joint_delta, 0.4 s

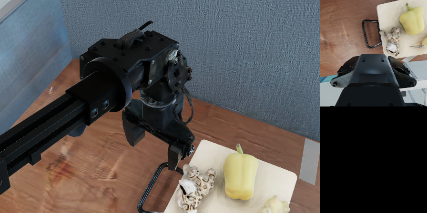R joints -6 4 5 1 79 1, 309 -36 197, -1 1 -100, -14 -99 -1, 56. Camera 35 -191 633, 58 31 -75, 48 -88 0

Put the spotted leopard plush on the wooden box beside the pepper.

R554480484496529545499
